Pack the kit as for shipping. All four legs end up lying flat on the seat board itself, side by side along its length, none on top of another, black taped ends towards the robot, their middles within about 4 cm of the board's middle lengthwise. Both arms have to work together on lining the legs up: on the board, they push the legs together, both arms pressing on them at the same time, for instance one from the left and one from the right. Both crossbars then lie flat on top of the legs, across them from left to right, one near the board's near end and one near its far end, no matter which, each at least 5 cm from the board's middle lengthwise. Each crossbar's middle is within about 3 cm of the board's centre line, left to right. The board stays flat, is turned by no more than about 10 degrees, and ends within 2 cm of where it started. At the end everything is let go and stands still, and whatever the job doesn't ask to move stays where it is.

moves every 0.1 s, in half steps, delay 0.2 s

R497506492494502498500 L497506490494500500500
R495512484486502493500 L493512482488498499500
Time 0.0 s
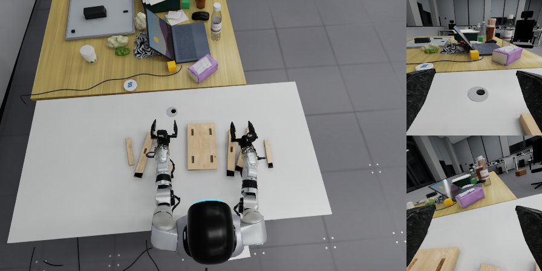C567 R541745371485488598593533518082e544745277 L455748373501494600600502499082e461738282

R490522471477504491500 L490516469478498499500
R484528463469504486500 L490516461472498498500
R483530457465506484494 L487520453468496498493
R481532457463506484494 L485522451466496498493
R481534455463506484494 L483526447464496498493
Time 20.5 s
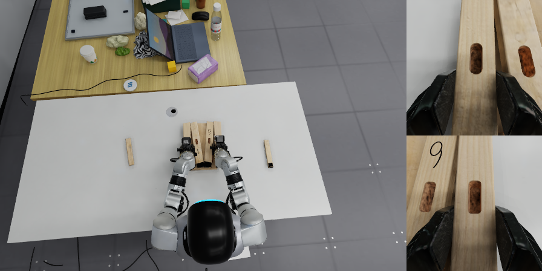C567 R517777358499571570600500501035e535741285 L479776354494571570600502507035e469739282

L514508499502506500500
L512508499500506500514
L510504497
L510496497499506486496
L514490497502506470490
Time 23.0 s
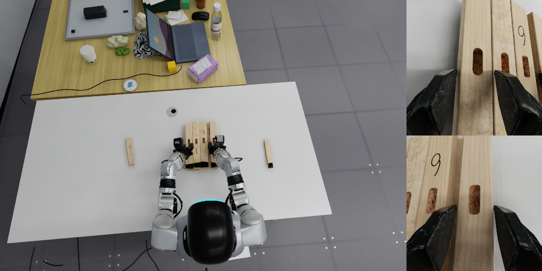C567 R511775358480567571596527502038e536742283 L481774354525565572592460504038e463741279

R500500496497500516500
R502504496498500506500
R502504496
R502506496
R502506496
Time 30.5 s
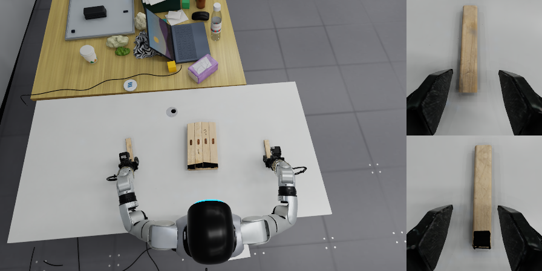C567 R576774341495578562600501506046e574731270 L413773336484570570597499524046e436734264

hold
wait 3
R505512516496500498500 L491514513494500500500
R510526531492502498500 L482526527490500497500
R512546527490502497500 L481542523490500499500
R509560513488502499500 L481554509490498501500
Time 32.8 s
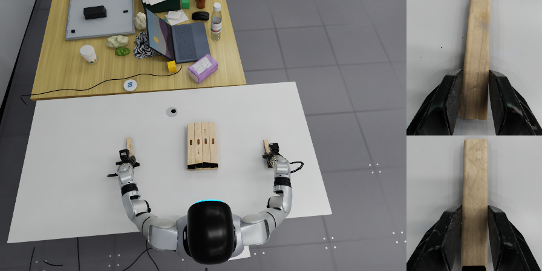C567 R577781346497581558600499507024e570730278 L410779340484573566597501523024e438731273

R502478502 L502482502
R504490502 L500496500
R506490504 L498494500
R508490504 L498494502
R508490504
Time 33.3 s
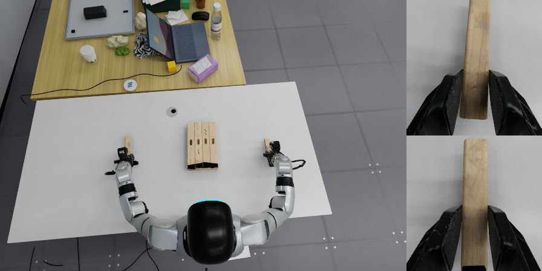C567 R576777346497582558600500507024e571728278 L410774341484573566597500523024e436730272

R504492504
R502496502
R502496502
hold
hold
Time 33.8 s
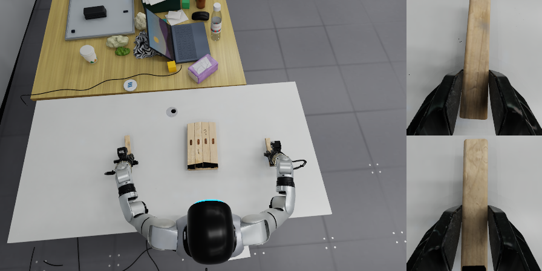C567 R577776346497581559600499506024e572728278 L410774341484573567597500524024e436730272

hold
R490500499500494500490 L524494503500508500490
R482498497500488500490 L546488507500516500490
R472500492500480500490 L569484512500526500490
R469502490498476500504 L583486513498530500490
R467504490498474500500 L585488511498530500490
R467504488498474500490 L588490509498530500490
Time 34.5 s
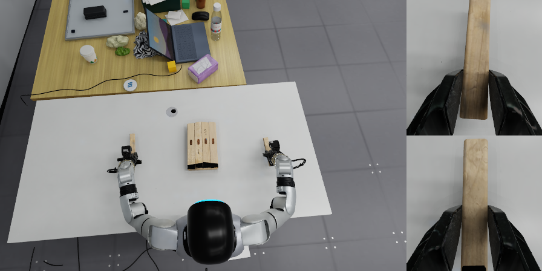C567 R574775346492581559599499515024e572728277 L419771343492572568599500512024e436731271

R465504488498474500490 L588492509498530500490
R467504488498474498504 L588492509498532500490
R467504488498474498500 L589492514498532500490
R467504488500474498490 L591494514500532500490
R469504486498474498490 L589498512498532498490
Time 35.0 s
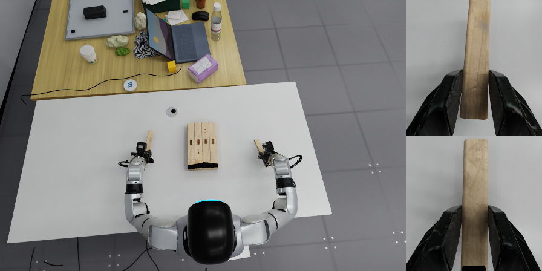C567 R565774345480580556594500534024e574727276 L437768346506573568599501490024e438731273

R469504488498474498490 L588500509498532500490
R469504488498472498490 L588502509498532500490
R467500490500472500504 L588506509500532500490
R467500490500474498500 L583504511500530502490
R466500492500474498490 L583504513500530502490
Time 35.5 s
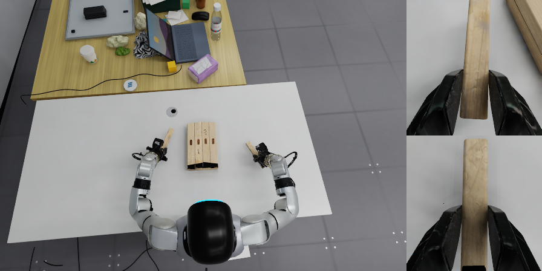C567 R557774342468581549584501554024e574725276 L458767349525573564593499464024e442731278

R466500492500474498490 L581506511500530502490
R468498492500474498490 L582508509500530502490
R467498490500472500490 L583506511500532502490
R468498492500474500490 L577504511500530502490
R466492494500474498504 L575506511500528502490
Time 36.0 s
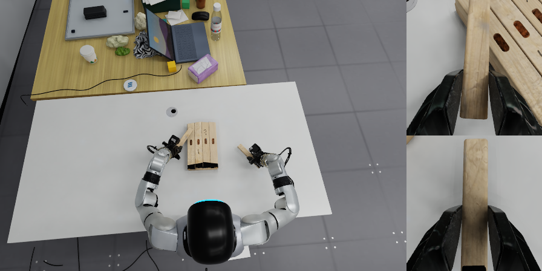C567 R550774340459580543573501569024e574725277 L474768352538573557584499445024e447730284

R464486494500474498500 L576506509500528502490
R472490494500482498490 L554504507500520502490
R474486496500484498490 L542510505500516502490
R472480498500484498490 L542514505500516502490
R480486499498488498490 L536508504500514502490
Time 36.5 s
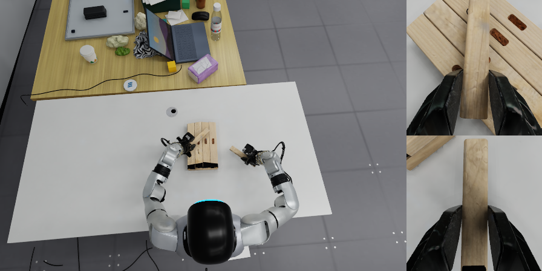C567 R542771339452580536560500580024e573723280 L487769354547573550573499432024e453727290

R486492497498490500490 L518512503500508502490
R486490499498490500490 L508518500
R488490501500492500490 L510514501
R492492501 L508510500
R496498500 L508506499502502500514
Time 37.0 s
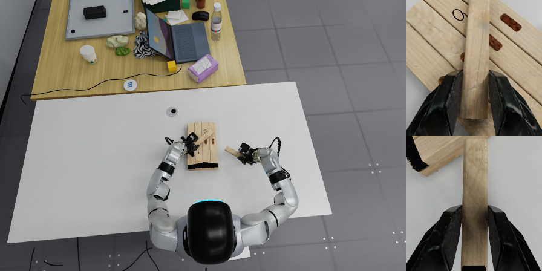C567 R538767338449580531552500586024e573722282 L491771354549573547570499429024e456727291

L508504499502502500508
L510500499502502500507
L508498499
L508490499
L508484499
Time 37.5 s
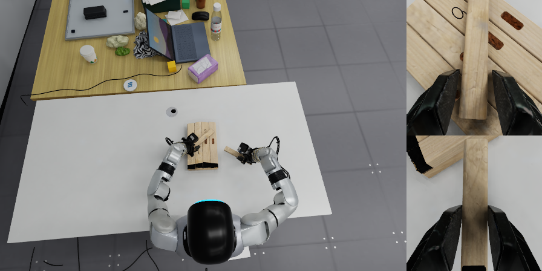C567 R537767338449580530551501586024e573721282 L491772354550573547570499428034e457727291

L506482498
L508480500
L508478502
L510480501
L510486501
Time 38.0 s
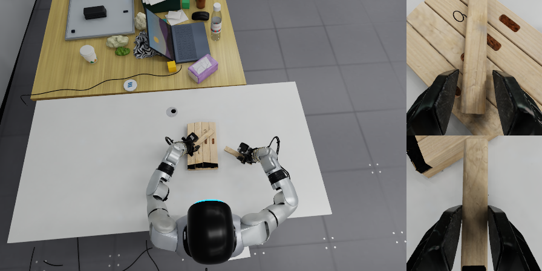C567 R537767338449581530551500586024e573721282 L491769354549573547570500428034e456727291

R500500500500498500504 L510490501
L508492502
R500500500500498500490 L508494500
L508494500
L508494500
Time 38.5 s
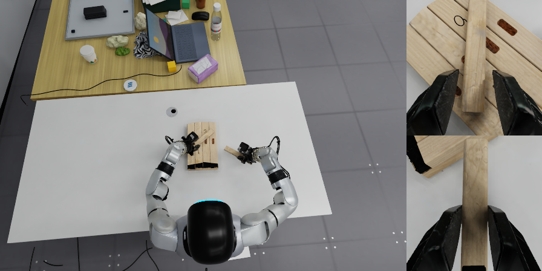C567 R537767338449580530551500586024e573721282 L491768354549573547570500428034e455726291

L506496500
L506496500
L504498500
hold
hold
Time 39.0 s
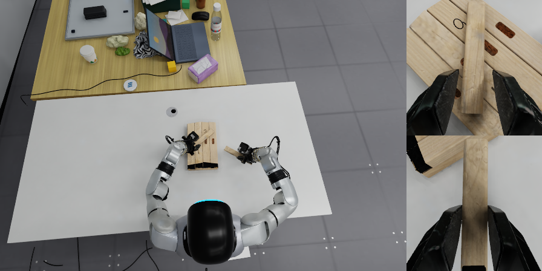C567 R537767338449580530551500586024e573721282 L492767354550573547569500428034e456728290

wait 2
L504500494502490498500
L507502486506480496500
L511500477508470495508
L512496475512462493508
L512492475514458493509
L507492476516456493506
L505492476516458493508
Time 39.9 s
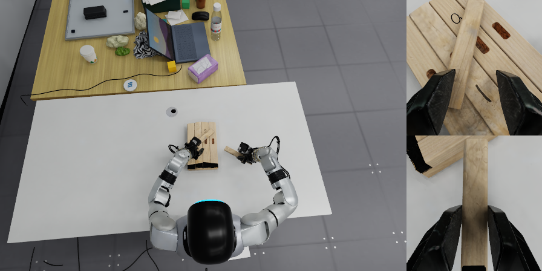C567 R537767338449580530551500586024e573721282 L494769349540568562584500446044e458736283

L503494478516458495505
L501494480514464497506
L501494482514468499500
Re500500500 L499496490510482501500e518512475
Re500500500 L504496494506494500500e500504492
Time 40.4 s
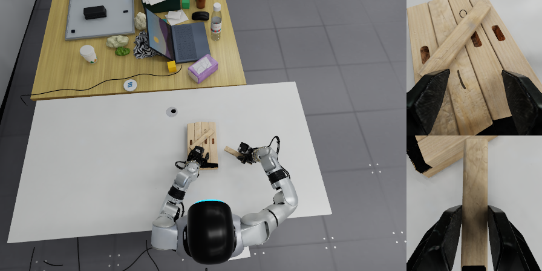C567 R537767338449580530551500586024e573721282 L496768344522560577596499473054e466745273

L504504492504492500500
Re500500500 L511508491e502504492
Re500500500 L511508491e498502496
L509512489500494500500
Re500500500 L511510489e503504490
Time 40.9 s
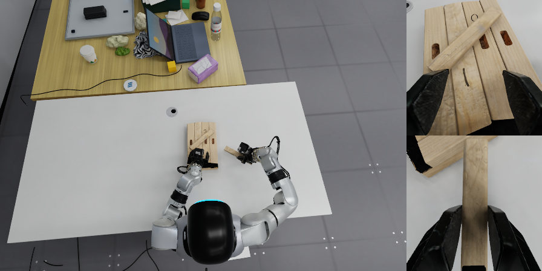C567 R537767338449580530551500586024e573721282 L495768344515556581598501482054e467746270

Re500500500 L511508489e496502494
L507516488502494500500
Re500500500 L509514491e499504492
Re500500500 L511510491e496502496
L509514491500496500500
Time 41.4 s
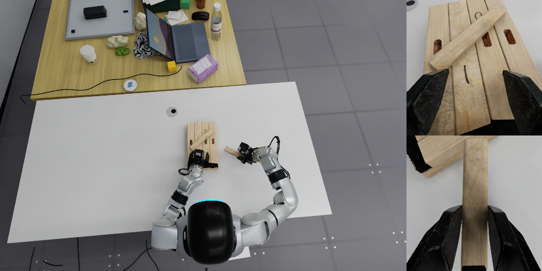C567 R537767338449580530551500586024e573721282 L496769343511555583599500487054e467746270

Re500500500 L511514489e500502494
L509514491500494500500
L509514491500494500500
Re500500500 L508512493e502502494
Re500500500 L506508492e494500500
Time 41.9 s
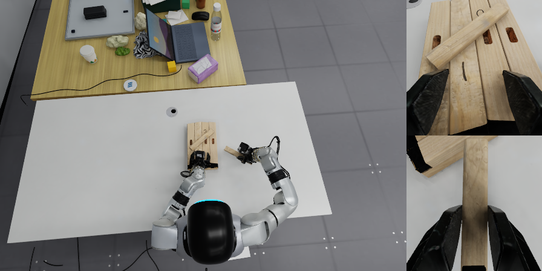C567 R537767338449580530551500586024e573721282 L496770343507554584600500492054e467746270

L506508498500496500500
Re500500500 L508508497e500498502
L508508502500494500500
Re500500500 L508506500e502498504
L508508504500496500500
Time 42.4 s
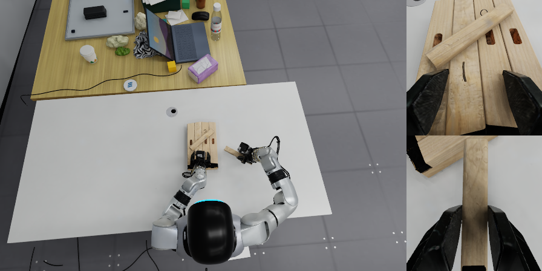C567 R537767338449580530551500586024e573721282 L495771344503553585600501496054e468746271

L507508510500494500500
L505508522500492500500
Re500500500 L503508516e511492517
L501508520500494502500
Re500500500 L503508510e503492514
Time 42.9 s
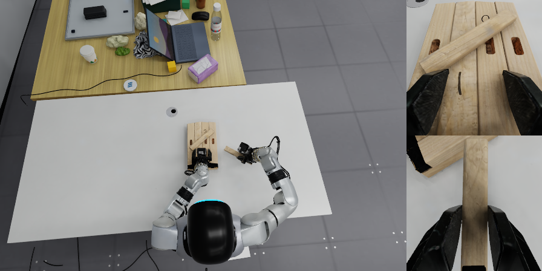C567 R537767338449580530551500586024e573721282 L496771348498552585600500502054e470744274

L505510516
Re500500500 L505508508e499492514
L505508516
Re500500500 L507508508e501492512
L505508516
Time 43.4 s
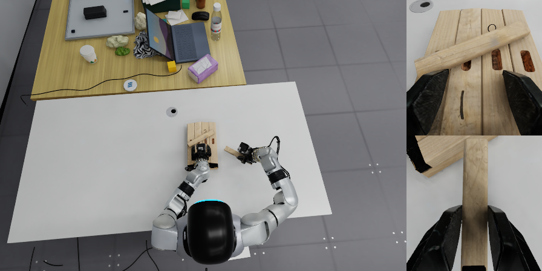C567 R537767338449580530551500586024e573721282 L495771353496552586600501504054e471741279

L504508524
L502508530
L500510528
L500510526
L500508524
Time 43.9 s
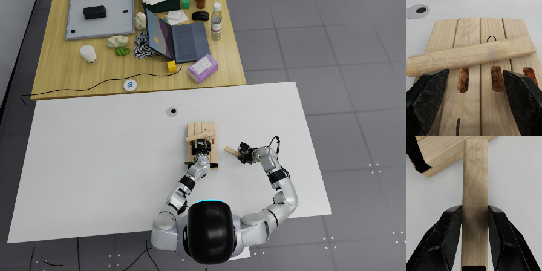C567 R537767338449580530551500586024e573721282 L495771360496552585600501504054e473737285

L499508524
L499508524
L499508520
L497510514
L498500502
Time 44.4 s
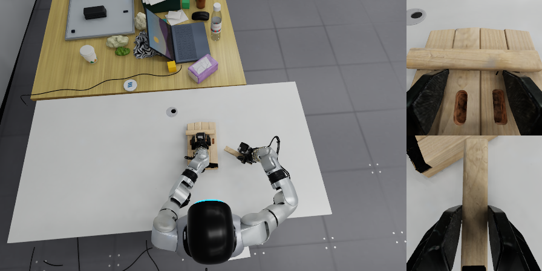C567 R537767338449580530551500586024e573721282 L495771366497552585600499504054e475732289

L500490494
L501464480
L498448470
L505458476
L515476487
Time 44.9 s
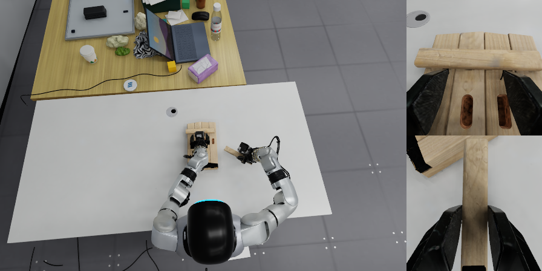C567 R537767338449580530551500586024e573721282 L492766364495553585600500505054e474733288

L508498495
L506502496
L504504496
L504504496
L502504496
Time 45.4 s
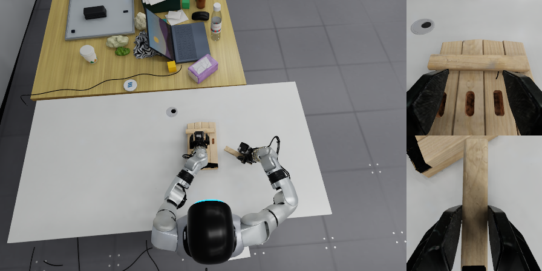C567 R537767338449580530551500586024e573721282 L493764363497552585600500504054e471735287

L502504496
hold
hold
hold
R486500499500496500490 L473492486
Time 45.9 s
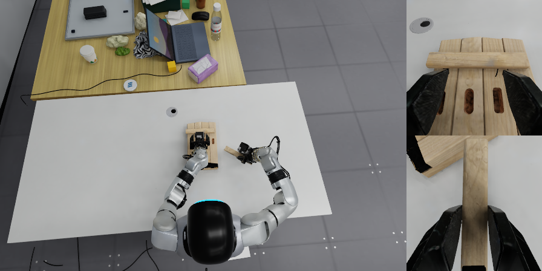C567 R537767338449580530551500586024e572722283 L494765363497552585600501503054e469736286

R474502498500490500490 L447486475
R472504496500490498490 L451482475
R462506496500484498490 L453476475
R448506495500480498490 L446478471
R438508494498476498490 L432476466
R460508494498482498490 L457480477
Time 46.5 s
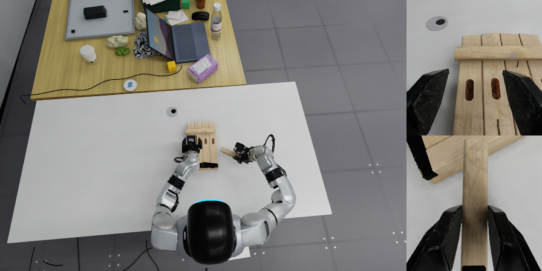C567 R530767338446580526542500591024e570722285 L481763357496553585600502503054e461739281

R458510493498482498490 L457476477
R446510495500478498490 L446476473
R430508494500472498490 L428474467
R458508495498482498490 L457480479
R454510493498480498490 L459476481498498496511
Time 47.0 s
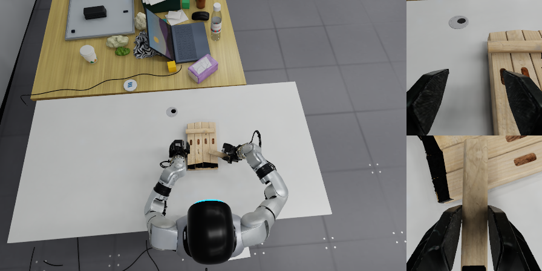C567 R517768337443580516527499596024e564723290 L468758350496553585600502503054e450739275

R438510494500474498490 L449472477498498496511
R438508494500474498490 L445474477498496498506
R446510495500476496490 L453474479498496498506
R446510495500476496490 L455474479498496498506
R458508495500482498490 L463482486
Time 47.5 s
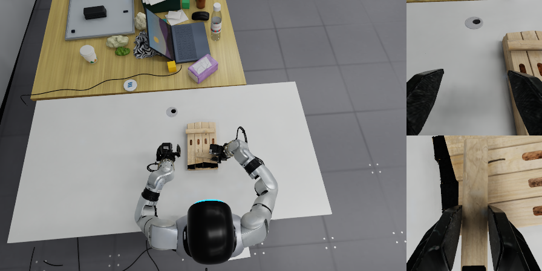C567 R505769336441581506510500599024e555723296 L460753345497553584600501503068e443738270

R470512496500486496490 L480490493
R468514496500486498490 L490496499
R474510496500488498490 L490498499
R490514499500494498490 L488500499
R498516500500496498504 L488500499
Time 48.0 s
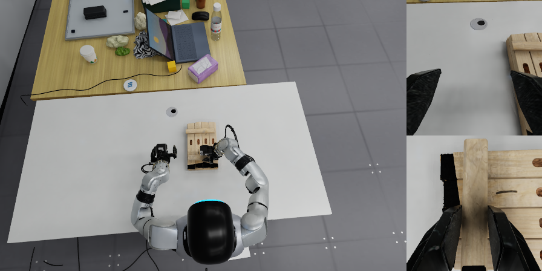C567 R496771335441581499498500600024e548723298 L457751343497554584600500503071e441736269

R494514498500496500490 L492500500
R496512498500498498493 L496502500
R496508496500498498509
R496508494500498498508
R496502494500498500509
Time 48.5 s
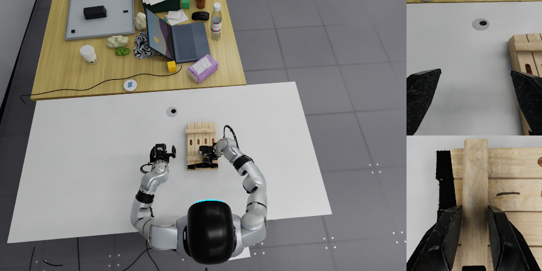C567 R496773336441581499498500600026e546723299 L455751343496554584600500505071e441736269

R496500494
R498492496
R500488496
R498484496
R494482498
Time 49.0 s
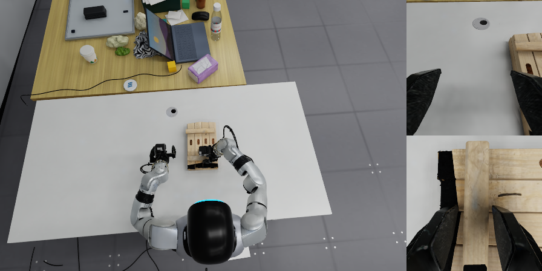C567 R496772336442581499498499600034e547723299 L455751343496554584600500505071e441736269

R494480498
R496480498
R496486498
R494492498
R494494498
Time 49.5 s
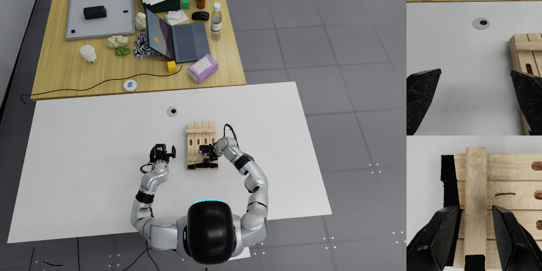C567 R496769336442582499498499600034e547722299 L455751343496554584600500505071e441736269

R494494498
R494496498
hold
hold
R522470501500498500506
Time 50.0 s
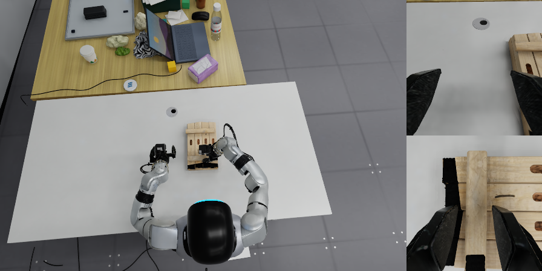C567 R496769335442581499497499600034e549721299 L455751343496554584600500505071e441736269

R544444503500498500506
R558424504500500500509
R556422499498500502507
R550430501498500502508
R544440501498500502505
R524464500
